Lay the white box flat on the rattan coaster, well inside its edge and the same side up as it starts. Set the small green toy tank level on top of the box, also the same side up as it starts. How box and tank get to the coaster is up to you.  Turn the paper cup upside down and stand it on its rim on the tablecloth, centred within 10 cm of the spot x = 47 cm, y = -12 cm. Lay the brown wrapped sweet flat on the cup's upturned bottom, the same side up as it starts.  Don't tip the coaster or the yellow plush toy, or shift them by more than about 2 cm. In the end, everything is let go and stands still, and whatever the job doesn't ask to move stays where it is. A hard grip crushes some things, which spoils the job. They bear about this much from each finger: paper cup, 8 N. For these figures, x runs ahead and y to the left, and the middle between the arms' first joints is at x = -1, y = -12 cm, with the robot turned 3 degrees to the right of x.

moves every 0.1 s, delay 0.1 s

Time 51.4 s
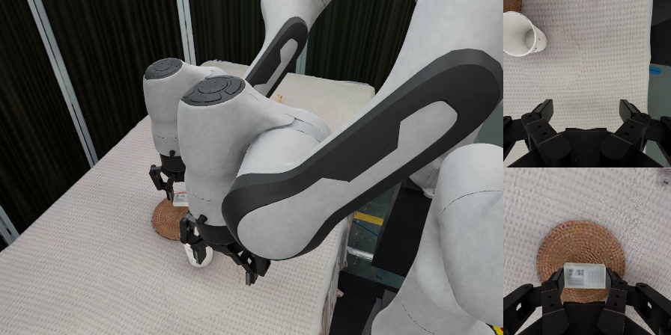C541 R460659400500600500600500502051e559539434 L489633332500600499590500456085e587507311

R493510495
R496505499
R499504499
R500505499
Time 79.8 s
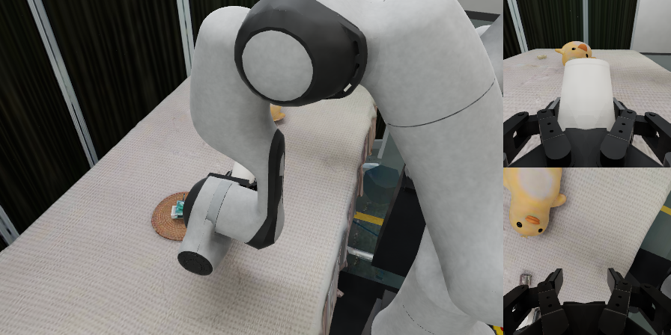C541 R542618470501600500600499501058e641507422 L496661422526522594596501474060e516535343

L497506493
L498504496
L499505497
L499507496
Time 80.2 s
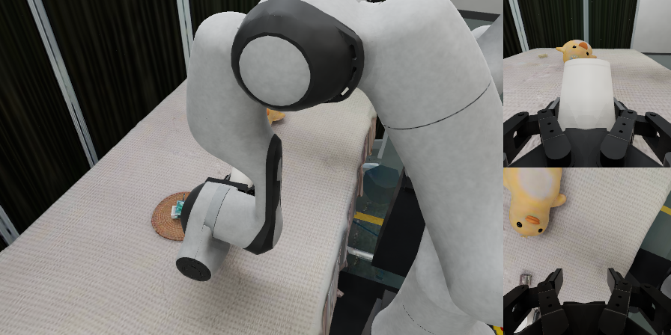C541 R542618470501600500600499501058e641507422 L496662420526521594596501474060e514536343

L499509495
L499507496
L499503499501501500525
L499501500501501500525
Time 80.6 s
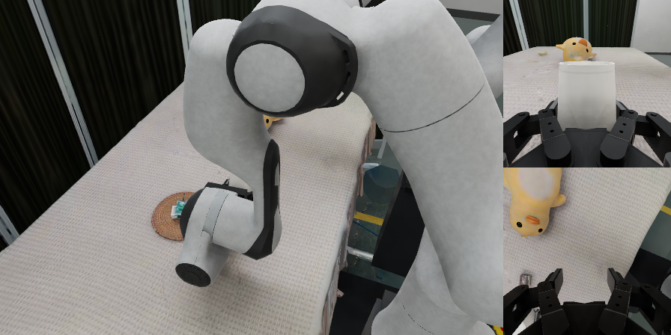C541 R542618470501600500600499501058e641507422 L496664418526521594596501473061e513537343

L499502500500500499522
L499502499500500499513
L500501499500500500505
L499501500
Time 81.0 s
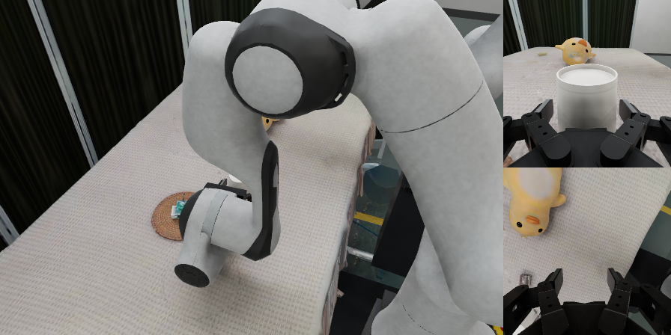C541 R542618470501600500600499501058e641507422 L495664418526521594596501473085e514536342

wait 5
L500487498496500501500
L499475495493500502500
L500464493490500503500
L501465493490500502500
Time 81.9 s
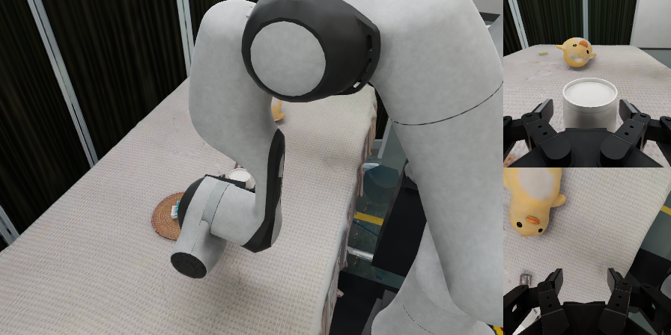C541 R542618470501600500600499501058e641507422 L494658417526527593596501473085e519531341

L501469493489500502500
L500468494489500503500
L500470498486500504473
L501475501483500504473
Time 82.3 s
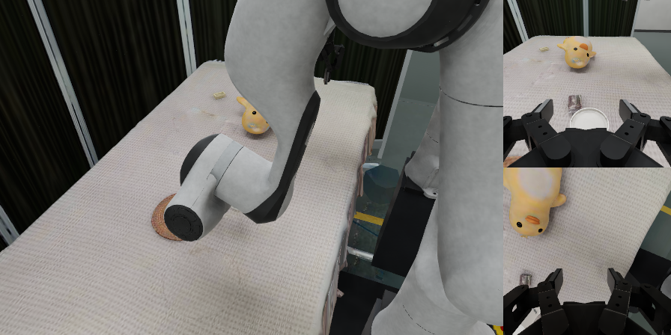C541 R542618470501600500600499501058e641507422 L494644415524542587596501473083e536517337

L501487508481499504477
L501495512481499504486
L501506515481499505495
L499509517481499505500
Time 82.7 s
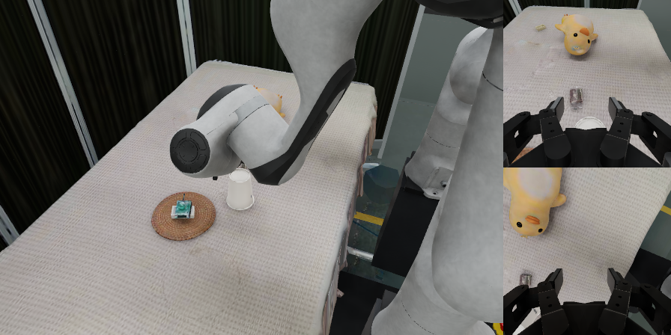C541 R542618470501600500600499501058e641507422 L494639419520566573596500474058e549511337

L499512518481499505500
L499515519480500504500
L498515519481499505500
L498514519481499505500
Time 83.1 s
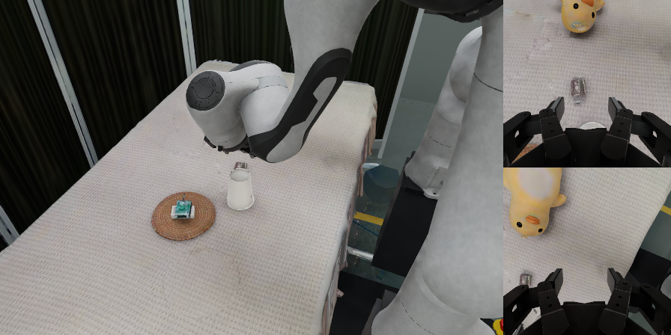C541 R542618470501600500600499501058e641507422 L494645426514584552597500474058e549512343

L498513518481499505500
L497513518480499505500
L496507510488499503500
L498506509490499503500
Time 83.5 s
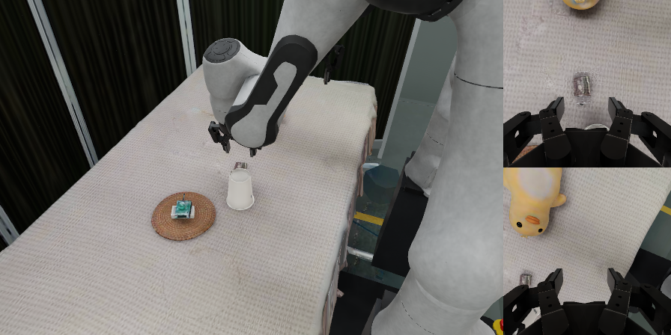C541 R542618470501600500600499501058e641507422 L494650434507596528597500475058e548516351

L498506507489499503500
L499508513488499503500
L500504510494500502500
L497503503495500502500
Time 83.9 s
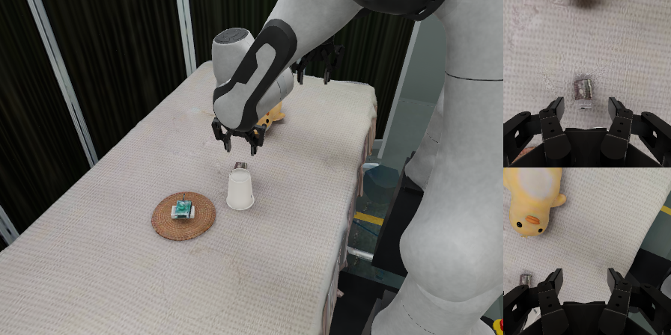C541 R542618470501600500600499501058e641507422 L494653438504599515597500476058e548519358

L498502502494499502500
L501503509493499502500
L500504509494500502500
L498504505494500502500
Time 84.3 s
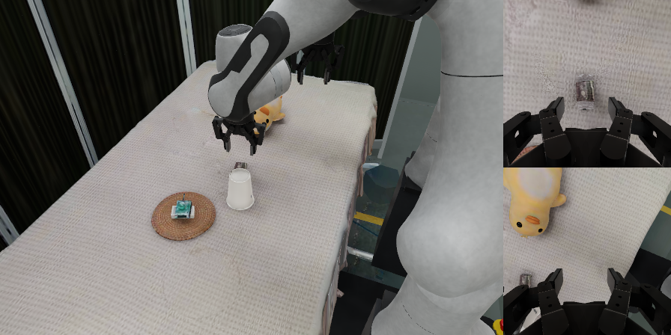C541 R542618470501600500600499501058e641507422 L493655440501600506597500476058e548521361

L499503505494500501500
L500501505496500501500
L499500503
hold
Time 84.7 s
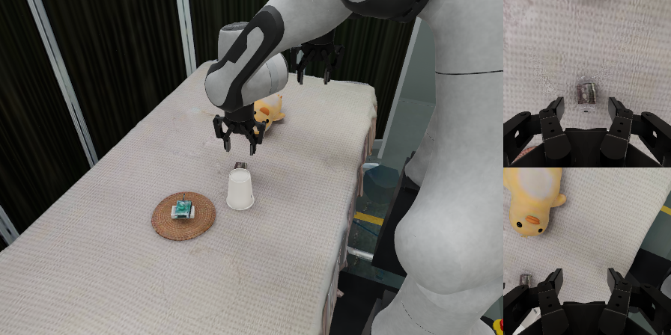C541 R542618470501600500600499501058e641507422 L493656442500600500597500476058e548524365

hold
hold
hold
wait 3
L501509499500498500500
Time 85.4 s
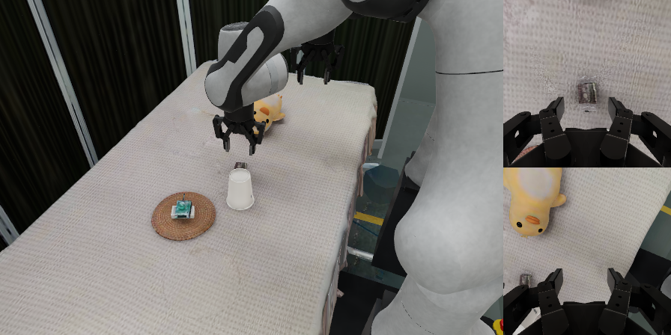C541 R542618470501600500600499501058e641507422 L493656442500600500597500476058e548524365

L501518497500497500500
L501516499
L500512501
L500510501500499500500
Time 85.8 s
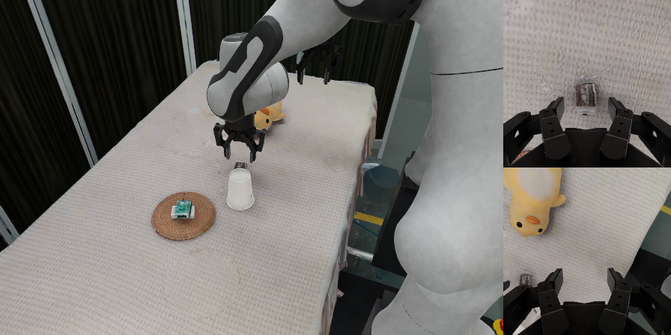C541 R542618470501600500600499501058e641507422 L493661440499600500598501478058e548526367

L500514500
L500514501
L500505502
L500503502
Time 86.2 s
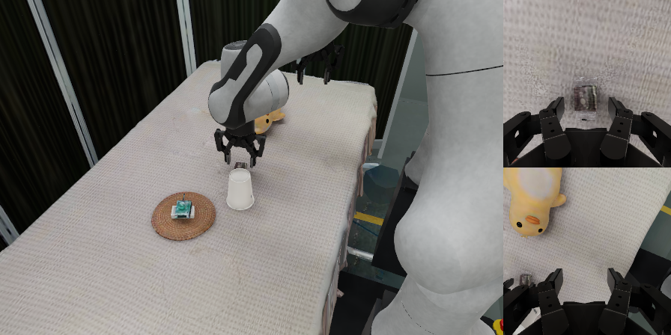C541 R542618470501600500600499501058e641507422 L493666440499600499598501479058e547528369

L500506501
L500509501
L500509502
L499506502
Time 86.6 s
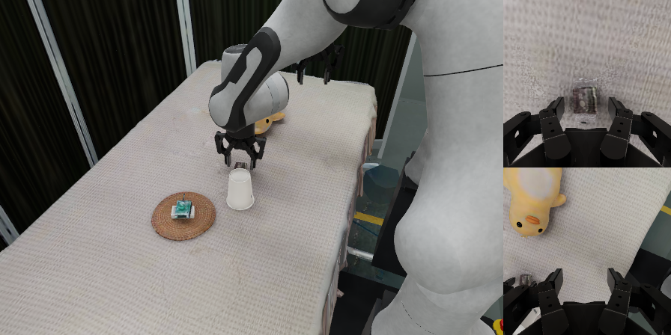C541 R542618470501600500600499501058e641507422 L493668440499600499598501479058e546529370

L499504502501499499460
L499503501501499499460
L500502501500500499460
L500501501500500500460
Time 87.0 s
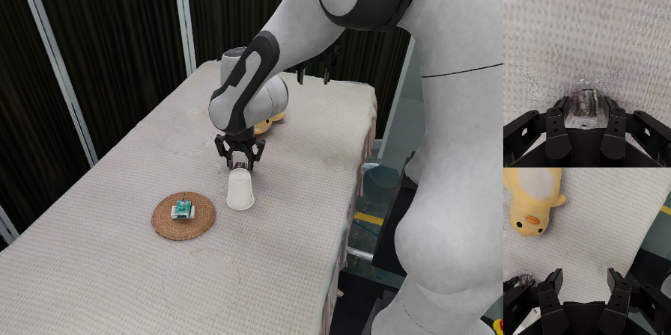C541 R542618470501600500600499501058e641507422 L493669440499600500598501480040e546530370

L500500502500500500464
L500501501500500500474
L500502500500500500475
L500502500500500500475
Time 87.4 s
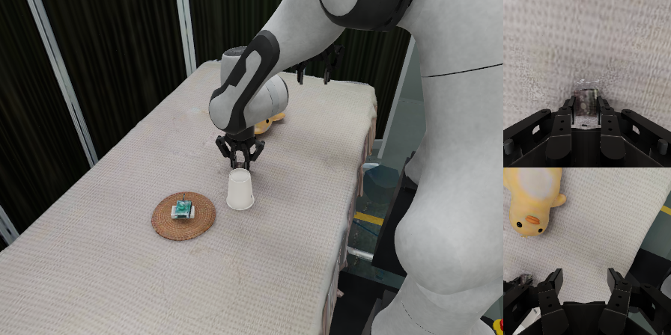C541 R542618470501600500600499501058e641507422 L493669440499600500598501480025e546529370

L500501500500500500475
L500490500
L500478500
L499466498
L499463494
L498468490
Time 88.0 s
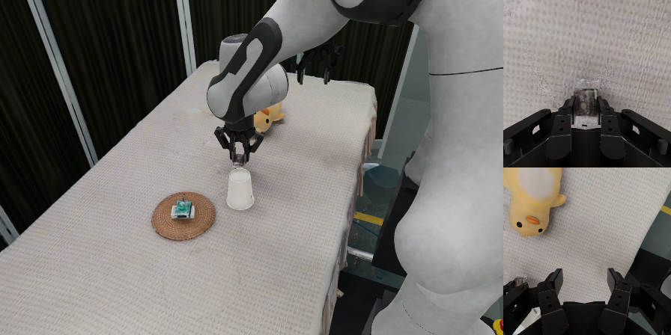C541 R542618470501600500600499501058e641507422 L493660441499600500598501480025e548525366

L498470489
L496470485
L495471482
L493475478500502500490
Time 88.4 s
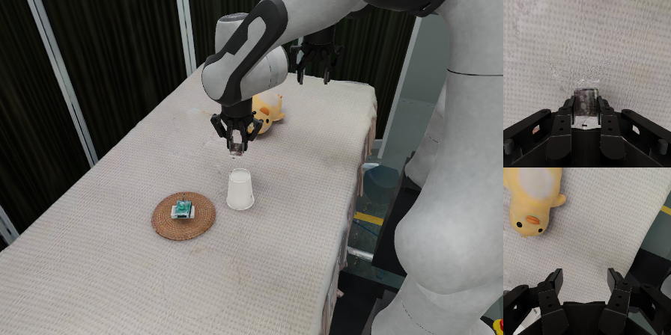C541 R542618470501600500600499501058e641507422 L491647435499600500598501480025e551519358

L493478476
L492482474
L491484472
L495491483
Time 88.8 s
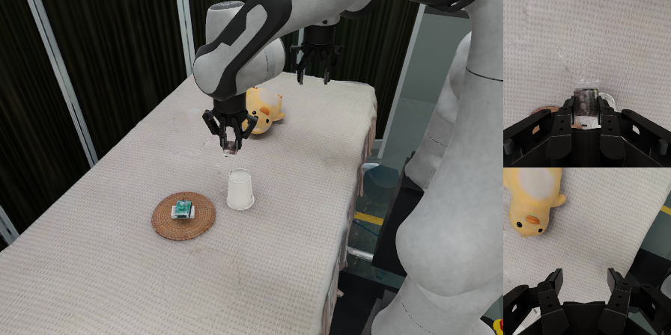C541 R542618470501600500600499501058e641507422 L487640426499600500598501479025e552514351

L496493484500501500490
L496495484
L494493480500501499490
L497494487
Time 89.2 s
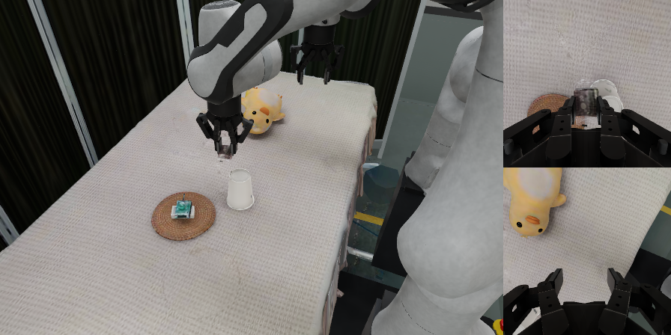C541 R542618470501600500600499501058e641507422 L485638419499600500598501478025e553513347

L499496493
L499497493
L497496490
L498495490
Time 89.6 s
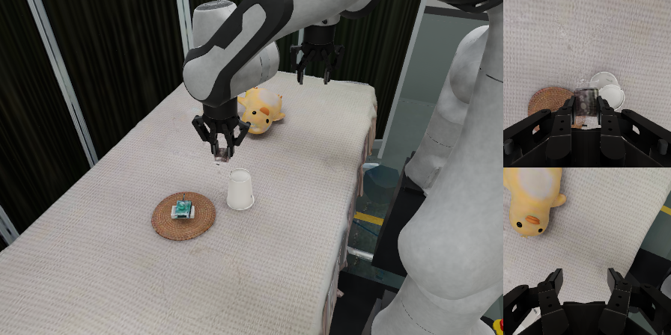C541 R542618470501600500600499501058e641507422 L483637416500600499597500478025e553512344

L499496492500501500490
L499497492
L498497492
L499497493
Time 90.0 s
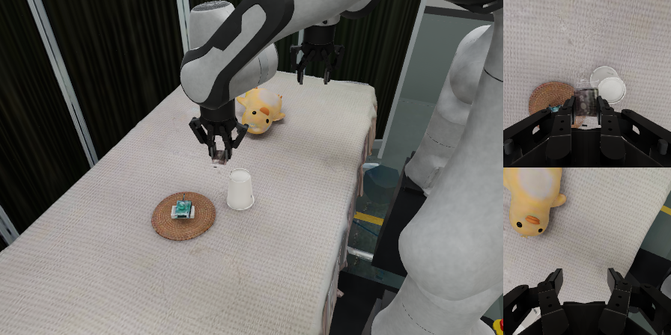C541 R542618470501600500600499501058e641507422 L482637413500600499597500477025e554511343

L500497496
L501497498
L501497498
L501497498
L501498498
L500498499
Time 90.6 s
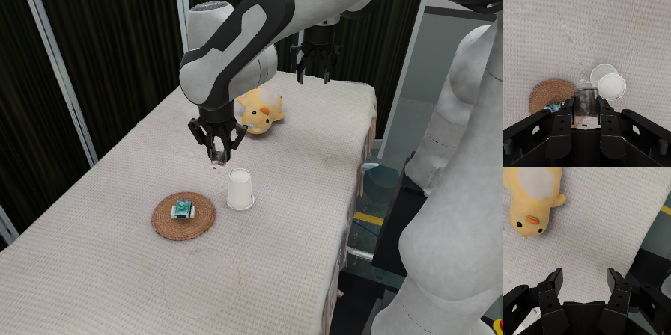C541 R542618470501600500600499501058e641507422 L482636412500600499597500477025e554511342

hold
hold
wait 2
L512503499
L524507498
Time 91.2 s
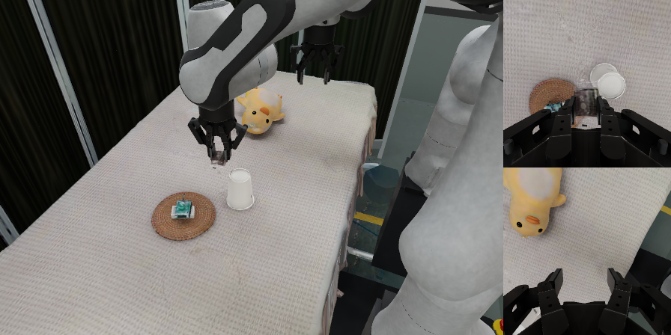C541 R542618470501600500600499501058e641507422 L482636411500600499597500477025e554511341

L520506499
L513508500
L509510499
L513514499500501501490
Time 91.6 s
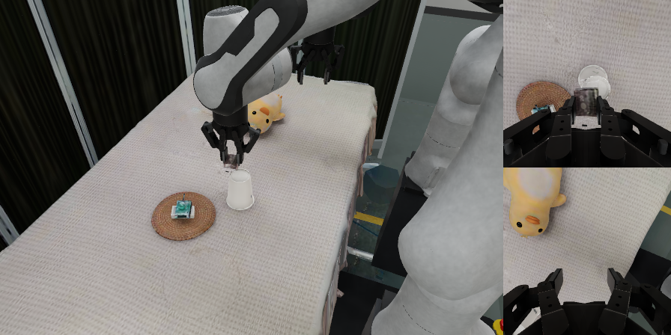C541 R542618470501600500600499501058e641507422 L490639411500600499597500476025e556510340

L510511501
L504509501
L500508501
L500509501
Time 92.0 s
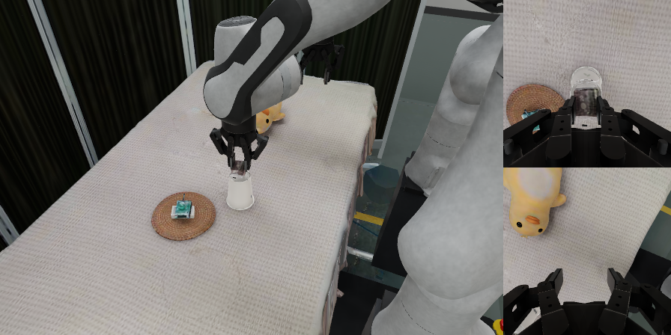C541 R542618470501600500600499501058e641507422 L493643410499600499597500475025e557510341

L501508501
L501508501
L501508502
L500506502501499500533
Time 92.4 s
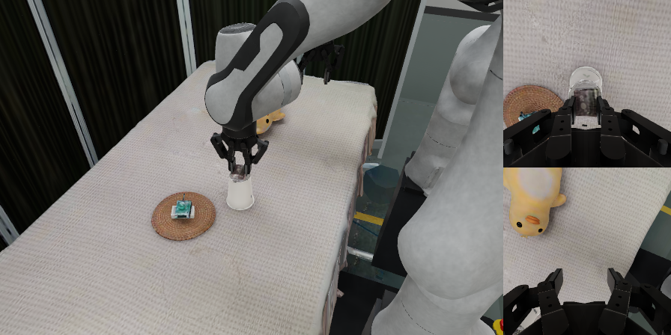C541 R542618470501600500600499501058e641507422 L494646410499600499597500475025e556510342

L500503502501499500533
L500501501501500500533
L500501501500500500525
L500501500500500500516
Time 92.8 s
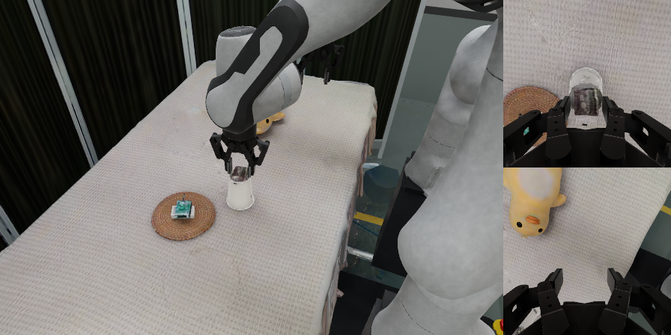C541 R542618470501600500600499501058e641507422 L494647410499600500597501476046e555511343

L500501501500500500507
hold
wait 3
L500489500
L500478500
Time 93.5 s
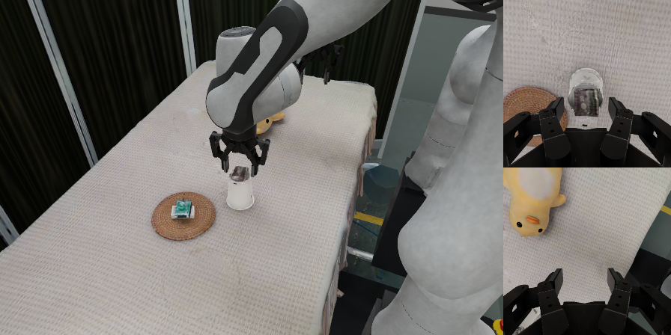C541 R542618470501600500600499501058e641507422 L494647411499600500597501476058e556511342

L501468499
L501468497
L500472497
L500472498
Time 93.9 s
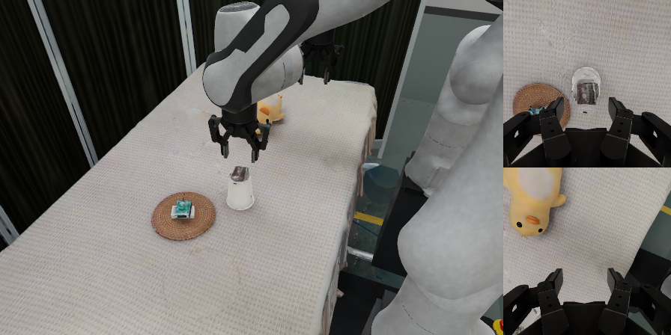C541 R542618470501600500600499501058e641507422 L494635411499600500597501475058e559508336

L500483498
L500495498
L500503498
hold
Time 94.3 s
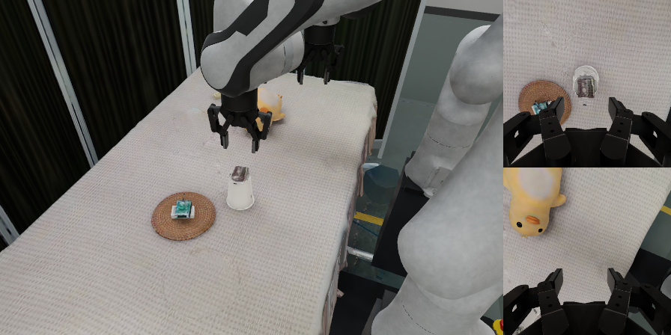C541 R542618470501600500600499501058e641507422 L494629411500600500597500475058e561507333

hold
hold
hold
hold
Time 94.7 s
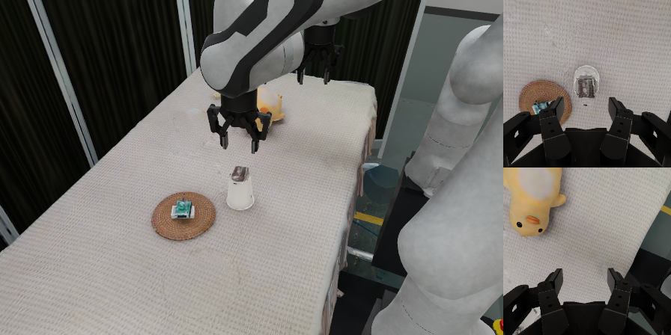C541 R542618470501600500600499501058e641507422 L494629411499600500597501476058e561507333

hold
hold
hold
hold
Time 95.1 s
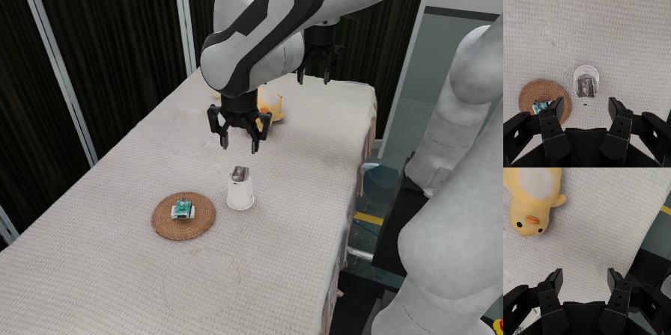C541 R542618470501600500600499501058e641507422 L494629410499600500597501476058e561507333

hold
hold
hold
hold
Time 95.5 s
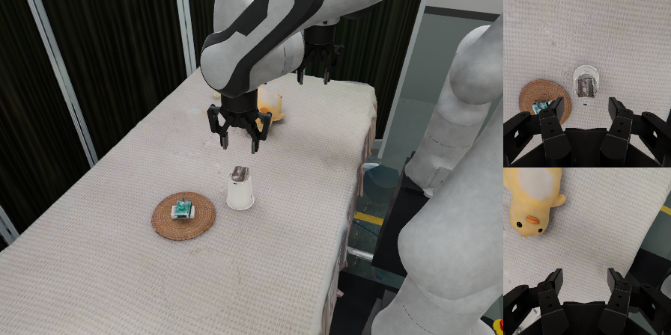C541 R542618470501600500600499501058e641507422 L494629410499600500597501476058e561507333

hold
hold
hold
hold
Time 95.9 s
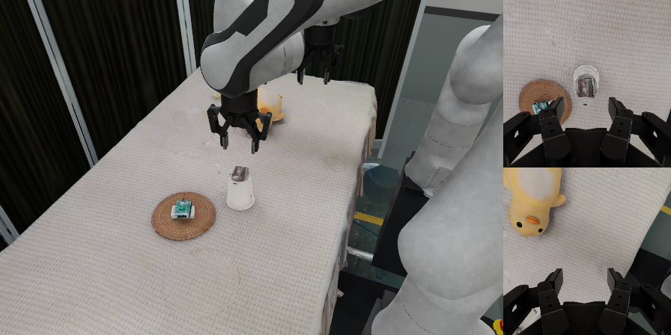C541 R542618470501600500600499501058e641507422 L494629410499600500597501476058e561507333

done
